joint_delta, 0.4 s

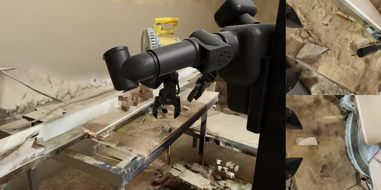R joints -23 -36 27 -123 -119 61 -88, 418 -127 79, 50 12 -86, 23 -97 0, 57. L joints 154 100 138 -149 115 48 55, 275 178 78, 38 -22 -90, -51 -86 -1, 81. Camera -603 851 516, 81 -51 -29, -53 -85 0

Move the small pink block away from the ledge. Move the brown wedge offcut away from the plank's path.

R473491538512496472507499 L494532500522523526524499
